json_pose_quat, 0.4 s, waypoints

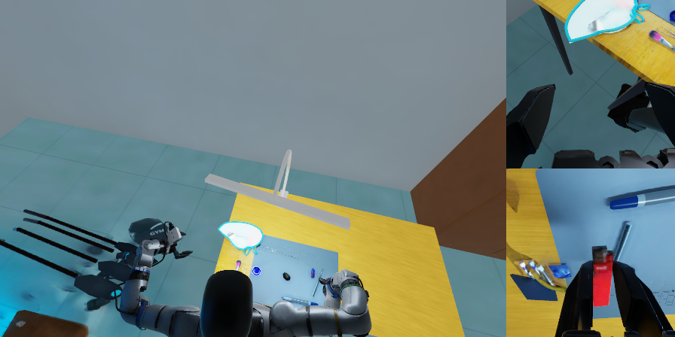R 125 -344 83, 1 0 -100, 33 94 0, 17. L 293 228 133, 38 -67 -64, -86 -50 2, 82. Camera -56 -37 1079, 62 -1 -78, 1 -100 2
{"right": {"position": [0.125, -0.344, 0.083], "rotation": [0.004, 0.166, 0.986, 0.001], "gripper": 0.017}, "left": {"position": [0.293, 0.228, 0.133], "rotation": [0.218, 0.787, -0.448, 0.363], "gripper": 0.082}}

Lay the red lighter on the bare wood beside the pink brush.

{"right": {"position": [0.123, -0.341, 0.093], "rotation": [-0.003, 0.159, 0.987, 0.000], "gripper": 0.000}}
